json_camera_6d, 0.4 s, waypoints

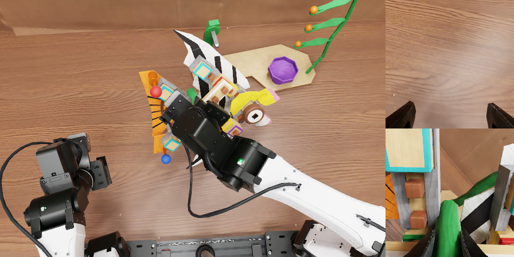R 7 -58 679, -20 -61 77, 63 -68 -38, 22. L -255 98 721, -11 -15 98, 97 -22 7, 61. Camera 888, 0 -34 -94
{"right": {"position": [0.007, -0.058, 0.679], "rotation": [-0.747, -0.412, -0.522, 0.634, -0.676, -0.375], "gripper": 0.022}, "left": {"position": [-0.255, 0.098, 0.721], "rotation": [-0.202, -0.965, -0.166, 0.973, -0.216, 0.075], "gripper": 0.061}}

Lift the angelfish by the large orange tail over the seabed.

{"right": {"position": [0.079, -0.084, 0.664], "rotation": [-0.772, -0.156, -0.616, 0.608, -0.464, -0.644], "gripper": 0.000}, "left": {"position": [-0.255, 0.098, 0.722], "rotation": [-0.202, -0.965, -0.166, 0.973, -0.217, 0.076], "gripper": 0.060}}
